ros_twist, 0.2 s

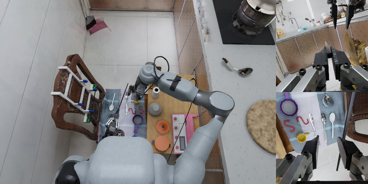R 462 28 379, 1 34 -94, 17 92 34, 32. L 365 105 355, 96 -27 10, -24 -94 -24, 6. Camera 28 -34 1420, 41 2 -91, 5 -100 1

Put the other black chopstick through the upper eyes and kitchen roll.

right_twist: {linear: {x: 0.025, y: -0.074, z: -0.066}, angular: {x: -0.03, y: -0.40, z: 0.16}}
right_gripper: {position: 0.037}
left_twist: {linear: {x: -0.070, y: 0.110, z: 0.074}, angular: {x: -0.43, y: 0.03, z: -0.03}}
left_gripper: {position: 0.000}
